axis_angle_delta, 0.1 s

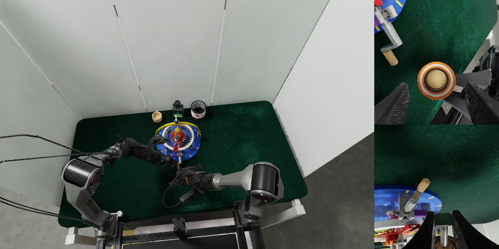R 186 -23 102, 49 37 -79, -48 87 11, 17. L 223 16 139, -11 -75 -66, -35 -59 73, 57. Camera -141 -42 1051, 53 -3 -85, -8 -100 -1

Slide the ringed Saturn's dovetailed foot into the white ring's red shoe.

right position: 0.0 0.0 0.0; gripper: 0.3
left position: 0.0 -1.3 -0.9; rotation: -0.49 -0.59 0.64 1.3; gripper: 5.9
